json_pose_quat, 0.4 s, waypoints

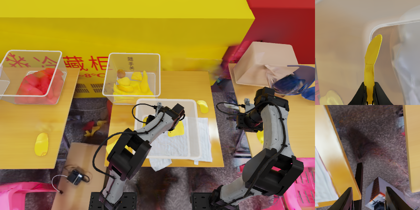R 307 -358 97, 0 -1 -100, -22 -97 1, 34. L 354 82 17, 32 52 -80, -5 -83 -56, 8. Camera 27 50 850, 47 -2 -88, 0 -100 2
{"right": {"position": [0.307, -0.358, 0.097], "rotation": [0.006, 0.994, -0.112, 0.002], "gripper": 0.034}, "left": {"position": [0.354, 0.082, 0.017], "rotation": [0.285, -0.945, 0.072, -0.146], "gripper": 0.008}}

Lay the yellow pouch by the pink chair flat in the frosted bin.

{"right": {"position": [0.308, -0.489, 0.061], "rotation": [-0.055, 0.987, -0.149, 0.001], "gripper": 0.035}, "left": {"position": [0.358, 0.084, 0.023], "rotation": [0.296, -0.939, 0.076, -0.159], "gripper": 0.004}}
